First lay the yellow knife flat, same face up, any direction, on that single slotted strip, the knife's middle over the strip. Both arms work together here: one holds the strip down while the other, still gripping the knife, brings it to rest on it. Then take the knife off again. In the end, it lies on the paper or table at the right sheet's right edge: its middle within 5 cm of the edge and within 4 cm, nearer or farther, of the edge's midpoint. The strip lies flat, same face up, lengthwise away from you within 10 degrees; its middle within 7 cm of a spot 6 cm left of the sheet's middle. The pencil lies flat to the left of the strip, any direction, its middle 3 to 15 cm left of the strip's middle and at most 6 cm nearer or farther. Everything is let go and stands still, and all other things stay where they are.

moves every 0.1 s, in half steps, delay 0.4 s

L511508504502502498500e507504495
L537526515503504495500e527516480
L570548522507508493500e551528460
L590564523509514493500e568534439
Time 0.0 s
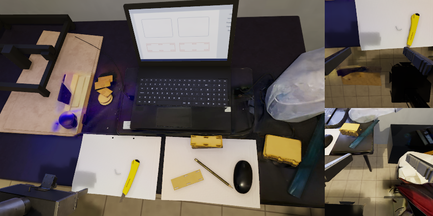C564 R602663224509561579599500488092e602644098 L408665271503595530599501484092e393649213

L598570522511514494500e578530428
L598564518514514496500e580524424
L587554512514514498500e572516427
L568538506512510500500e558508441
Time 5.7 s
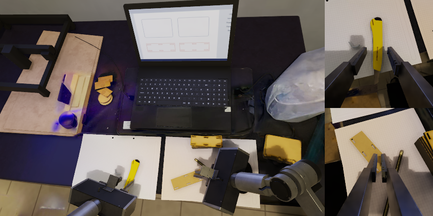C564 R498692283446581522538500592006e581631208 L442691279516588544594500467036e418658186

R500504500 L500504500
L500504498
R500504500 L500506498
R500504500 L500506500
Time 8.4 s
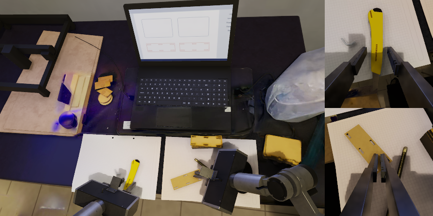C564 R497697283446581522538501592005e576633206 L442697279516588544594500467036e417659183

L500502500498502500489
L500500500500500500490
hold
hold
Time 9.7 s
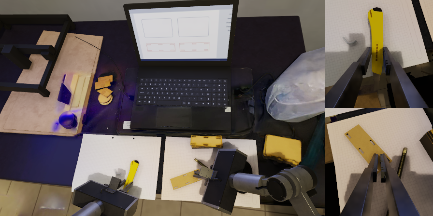C564 R497697283446581522538500592005e575634205 L442695278517589543593499464020e416659184

L524498500500532500490
L524498500500532500490
L524498500502532500490
Re489504494 L526498500502532500490
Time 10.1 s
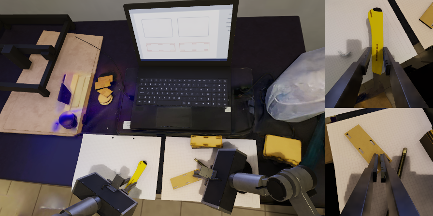C564 R497697283446581522538500592005e575634205 L446692278527589538582500443020e411658190

Re489504494 L526498500500532500490
L525498502500532500490
L525498502500532500490
L524498500500532500490
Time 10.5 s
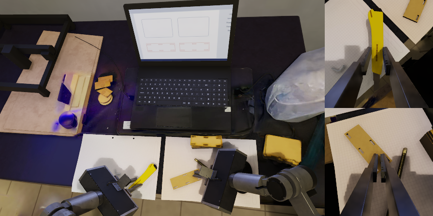C564 R497697283446581523538500592005e574634205 L452692278535589530565500424020e407657196

L524498500500532500490
L524498500500532500490
L525498502500532500490
L527498502500532498490
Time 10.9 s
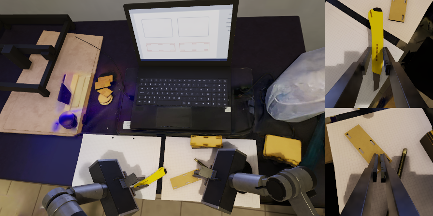C564 R497697283446581523538500592005e573634204 L457692277542589520544500410020e403654204

L524498500500532498490
L524500500500532500490
L527500502502532500490
L525498502502532500490
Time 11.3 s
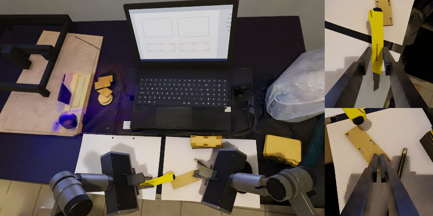C564 R497697283446581523538500592005e573634204 L463692277545589509520500402020e402650212

L522498501500530500490
Re489504494 L514498502500518500490
Re489504494 L514498502500516500490
L518500499500522500490
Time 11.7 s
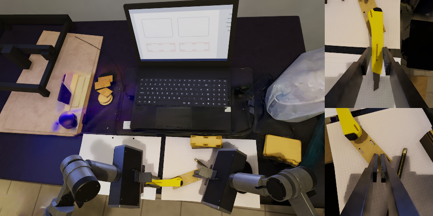C564 R497697283446581523538500592005e573634204 L468693277546589497495500400020e403645220

L516498502500520498490
L514500502500518498490
L514500500500518500490
L514498500500516500490
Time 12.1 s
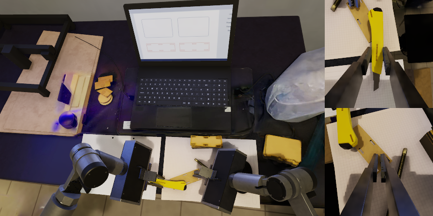C564 R497697283446581523538500592005e572635203 L471693277545589489478500403020e404641226

L512500502502514500490
L512500502502506500490
L510500501
L508500501
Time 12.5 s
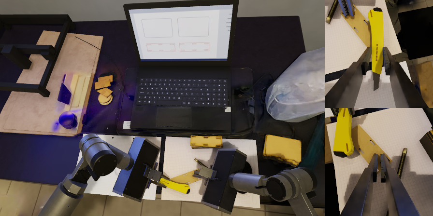C564 R497697283446581523538500592005e572635203 L474693277543589483464499407020e407636230

L508500501
L508500501
L508500501
L506500499
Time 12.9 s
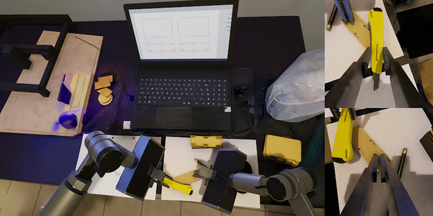C564 R497697283446581523538500592005e572635203 L477693277543588481460500408020e409634232

L504500499
Re489502496 L504502501
Re489502494 L506500501
L506500501
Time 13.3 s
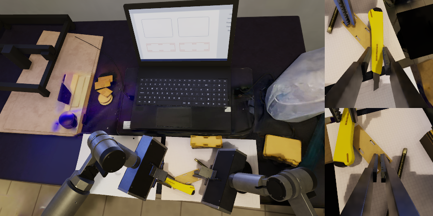C564 R497697283446581523538500592005e572635203 L478693277543588481460500408020e410634232

L506500501
L504500499
L504500499
L506500501
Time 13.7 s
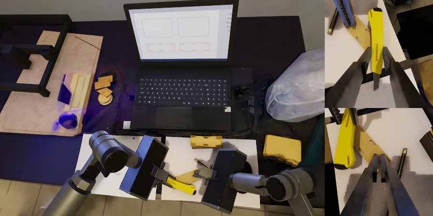C564 R497697283446581523538500592005e571635203 L479693277543588481460500408020e411634232

L506500501
L504500499
L504500499
hold
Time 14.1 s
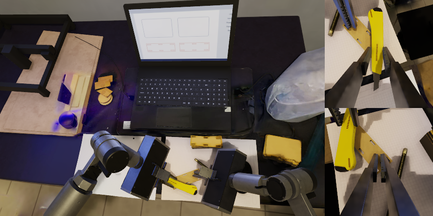C564 R497697283446581523538500592005e571635203 L480693277543588481460500408020e412634232

hold
hold
hold
L502504502
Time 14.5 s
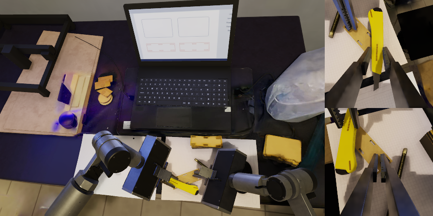C564 R497697283446581523538500592005e570635203 L481693277543588481460500408020e412634232

L502508502
L502506500
L500506500
L500506500
L502506500
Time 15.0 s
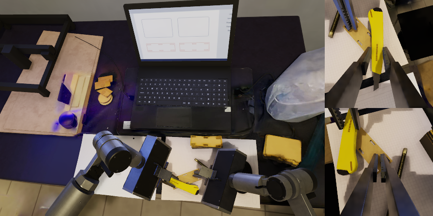C564 R497697283446581523538500592005e570635203 L481694277543588481460500408020e412633232

hold
L500502500
L500504500
L500504500
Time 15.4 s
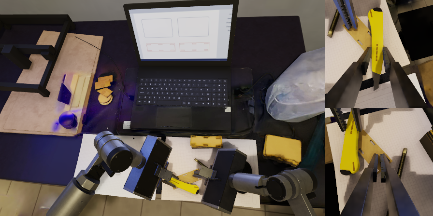C564 R497697283446581523538500592005e570635203 L481695277543588482460500408020e413633232

L500504500
L500504500
L500504500
L500506500
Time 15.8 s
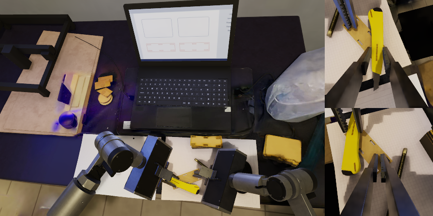C564 R497697283446581523538500592005e570635203 L482695277543588482460500408020e413633232

L500506500
L500506498
L500504498
hold
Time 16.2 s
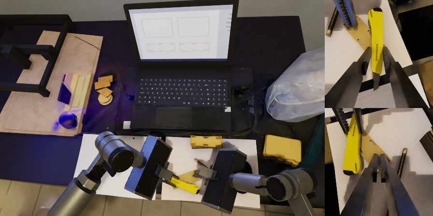C564 R497697283446581523538500592005e570635203 L482696277543588482460501408020e413633232

hold
hold
hold
hold
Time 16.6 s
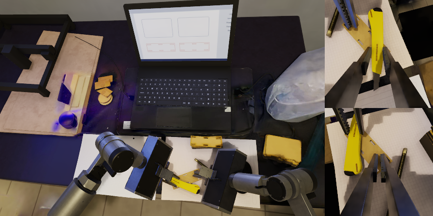C564 R497697283446581522538500592005e570635203 L482696278543588482460501408020e413634232

hold
hold
hold
hold
L500504500
L500506500
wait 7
L498500500498502500514
L498496500498502500513
L500496500500500500506
hold
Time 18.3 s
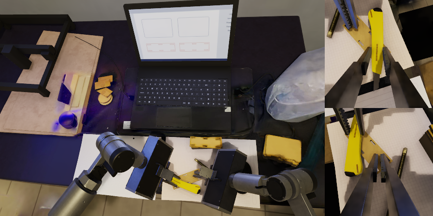C564 R497697283446581522538500592005e570635203 L482697278544588482460501408020e413634232

L500488500
L500478500
R500490500 L498476500500490502500
R500478500 L498476498501480504500
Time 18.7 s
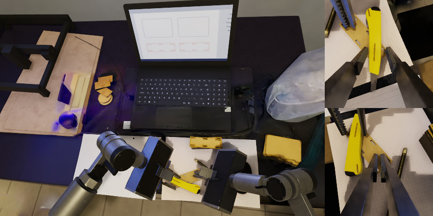C564 R497697283446581522538500592005e570635203 L482697277543588481459500409032e413633232

R498476498500500500531 L495482493501476504513
R498476500500500500531 L488486488500476502513
R492480497500500500520 L486492484500478502505
R487484492500500500507 L485498482501478504500
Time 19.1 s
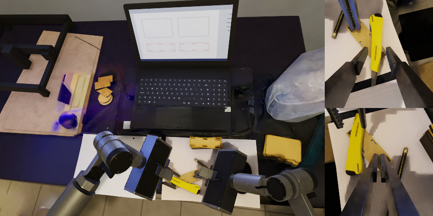C564 R497696283446581522538500593005e570635203 L482693277543589484464500407032e413634231

R482490490 L485498482501478504500
R480496491 L485498482500476502500
R478498487 L485500482500476502500
R478498489e482508487 L485500482499478504500
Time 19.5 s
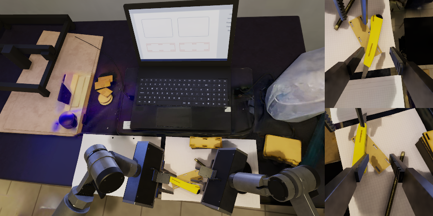C564 R496692282446581522538500592035e570635203 L480690274543590492482500402045e411641225

R487500494e484506488 L490500489500488502500
R489500494 L493500491500490502500
R487498492 L490498487500484502500
R487498492 L490498487500486502500
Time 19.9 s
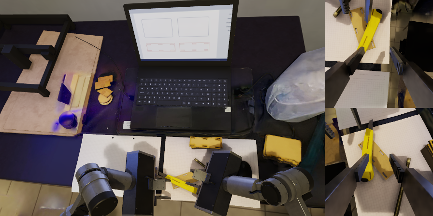C564 R492691280446581522538500592035e568635202 L476689271542591500500499400045e409646218

R487500492 L490500489500486502500
R487500494 L493498491500486502500
R489500494 L492498489500488502500
R491500495502502500500 L495498493500490500500
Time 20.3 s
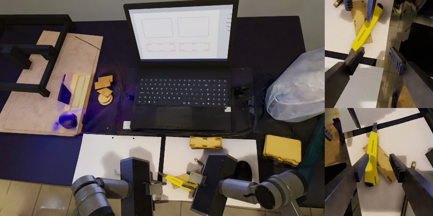C564 R489691278446581522538500593035e566635201 L474689269540592504511500401045e409649214

R492504497 L495500493500492500500
R493506497 L495498493500492502500
R495504497 L495498493500492502500
R495504497 L495500495500492500500
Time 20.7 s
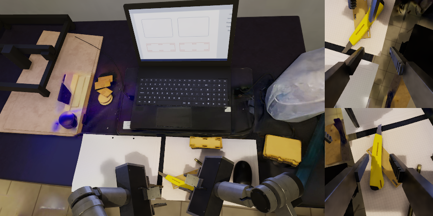C564 R487691277446581522538500592035e565636200 L472689266538592508520500402045e410651210

R496504499 L495500495500492500500
R496504499 L495500495500494500500
R496502499
R498504498
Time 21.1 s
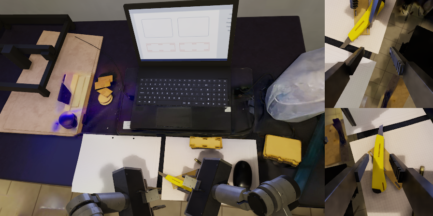C564 R486692276446581523538499592035e564637199 L471689265537592510527500404045e410653207

R500504500
R500504500
R500504500
R500504500
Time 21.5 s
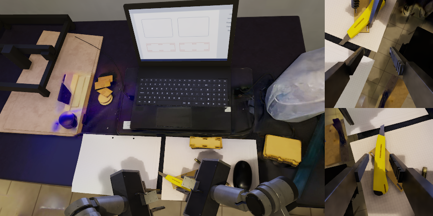C564 R485692276446581523538499592035e563637198 L470689264536592512530500404045e410653206

R498504500
R498504500
R500504500
R500504500
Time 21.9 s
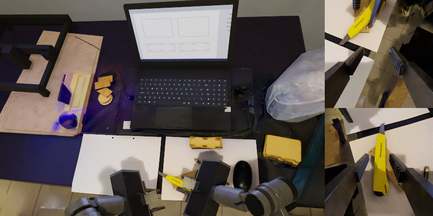C564 R485693276446581523539500592035e563637198 L470689264536592512530500405045e410653206

R500504500
R500502500
R500502502
R498500500
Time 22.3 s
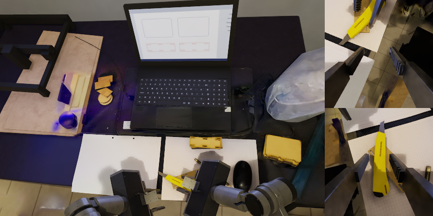C564 R485695276447581523539500592035e563637198 L470689264536592512530500405045e410653206

hold
hold
hold
R500502502
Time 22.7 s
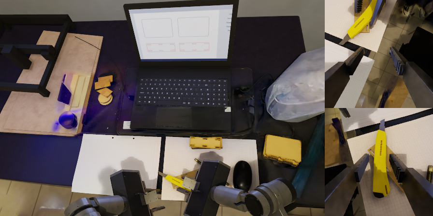C564 R485695276447581523539500592035e563637198 L470689264536592512530500405045e410653206

R501506504
R500504502498500500473
R500500500500500500473
R500500500500500500484
R500500500500500500489
R500498500500500500489
R500500500500500500489
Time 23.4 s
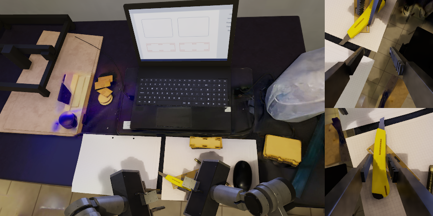C564 R485696276447582523539500592023e563637198 L470689264536592512530500405045e410653206

R500490500
R500478500
R500474500
R500474500
R500474500
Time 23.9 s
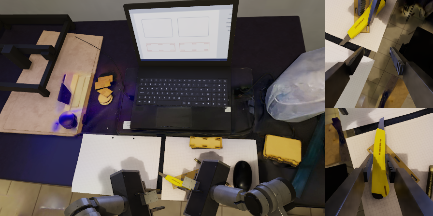C564 R485696276447582523539500592020e563637198 L470689264536592512530500405045e410653206

R500474500
R500486502
hold
hold
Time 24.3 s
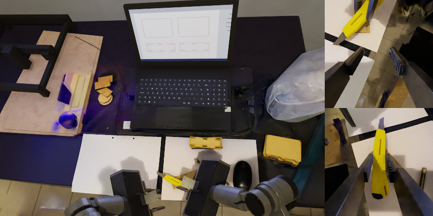C564 R485691276447582522538500592020e563636199 L470689264536592512530500405045e410653206

hold
hold
R511496504500504502490e505506495
R543488516501510504490e516516487
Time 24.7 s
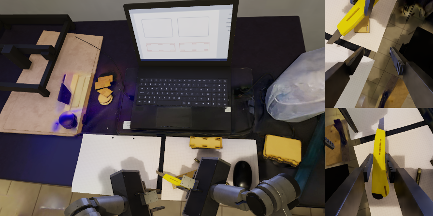C564 R485688276447581523538499592020e564636199 L470689264536592512530500405045e410653206

R591482531499520506490e529526480
R642482542499532506490e540534472
R684488542500538502490e547538465
R711498530500542498490e549538460
R712506513497544494490e545534461
R680510498497536494490e535524466
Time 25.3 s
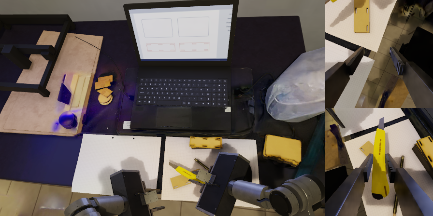C564 R499684281447579529549501587020e568640196 L470689264536592512530500405045e410653206

R614508493497522496490e521514479
R542502498498508498490e509504493
R504500499
hold
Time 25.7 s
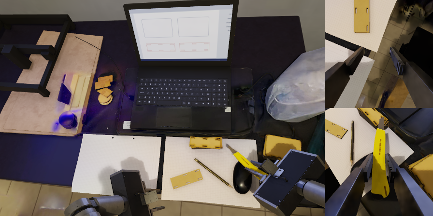C564 R542684287460581543573500568020e577647189 L470689264536592512530500405045e410653206

hold
hold
R500512500 L505498503
R500522500 L507500507
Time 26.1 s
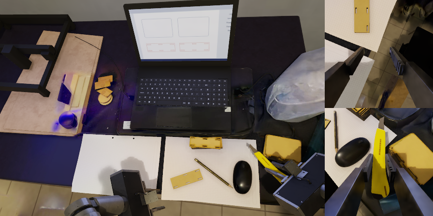C564 R552684286463581545578500563020e580649187 L470689264536592512530500405045e410653206

R500526500 L509500509498498502500
R500526500 L509500509
R500526498 L509500509
R500526500 L507500509500500502500
R500526500 L509500509501500504500
R498526500 L509500509
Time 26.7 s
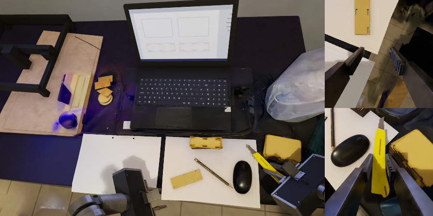C564 R552688286463581545578500563020e580649185 L471689265536593511531500405045e412653207

R500518500 L509498509498500502500
R500510500 L507500509
R500508500 L510500511500500502500
R500508500 L509500509
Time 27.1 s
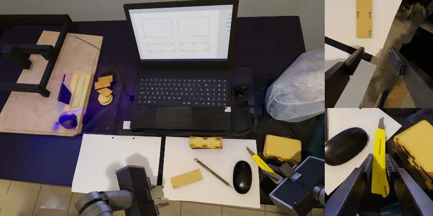C564 R552694286463581545578500563020e580650184 L473689267534593511531500405045e414651209

R500504500500500500514 L509498509498500502500
R500500500500500500512 L509500509
R500500500500500500506 L510500511500500502500
L507500509
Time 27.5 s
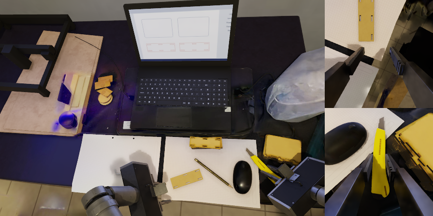C564 R552697286463581545578500563020e580651183 L475689269532594510531500405045e416650211

L509498509498500502500
L509500509
R500490498 L510500511500500502500
R500480498 L507500509501500504500
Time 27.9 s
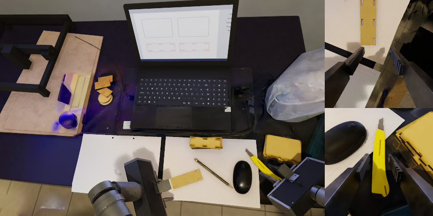C564 R552697286463581545578500563032e580651183 L477689271531595510531500405045e418648214

R500486500 L505498505
R500488502 L505498505
R500484500 L505500505
R500484500 L505500505498502502500
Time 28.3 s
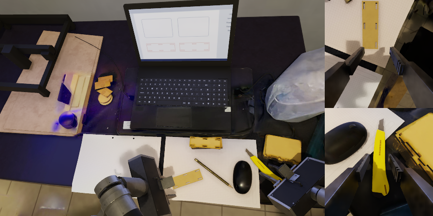C564 R552696286463581545578500563032e580651183 L479689273529595509531500405045e419646216

R500486500 L507500505
R500486502 L507498505
R502488502 L505500503
R502490500 L505500503
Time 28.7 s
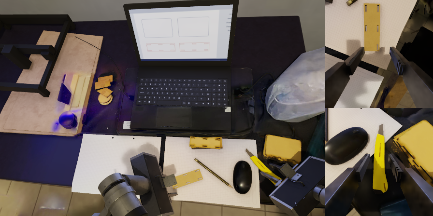C564 R552693286463581545577500563032e580650184 L480689274528596509531500405045e421645217

R500490500 L503500504
R500490500 L503500504500500502500
R500492500 L505500503
R500492500 L505500503
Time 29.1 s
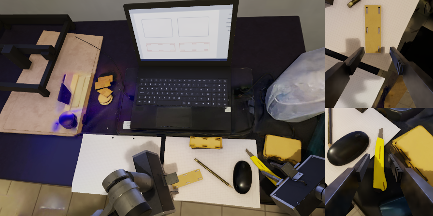C564 R552690286463581545577500563032e580650185 L481689275527596508530500405045e422644218

R500492500 L503500504
R500494500
R500496500 L502500502
R500496500
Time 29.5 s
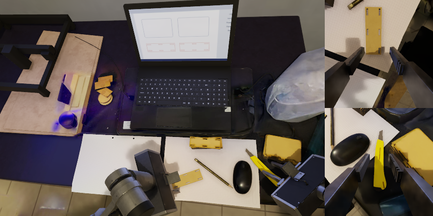C564 R552688286463581545577500563032e580649185 L482689275526596508530500405045e422643219

R500496500 L502500502
R500494500 L502500502498500502500
R500494500 L502500502
R500496502 L503498504
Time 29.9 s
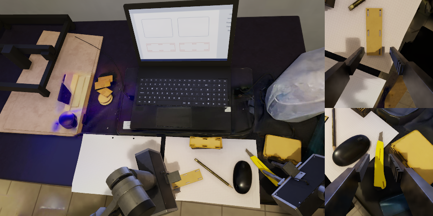C564 R552687286463581545577500563032e580649186 L482690276526596508530500405045e423643219

R500496500
R500496500
R500496500 L502500502
R500494500
